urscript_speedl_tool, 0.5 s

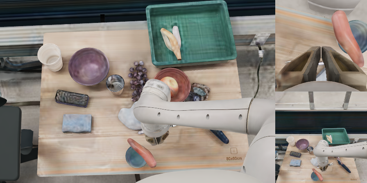R 66 1226 220, 7 97 -25, -96 0 -27, 2. Camera 1322, 0 95 31, 100 0 0

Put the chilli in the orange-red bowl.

speedl(in_tool([0.025, 0.035, -0.068, 0.08, -0.01, -0.35]), a=5)
rq_move(193)
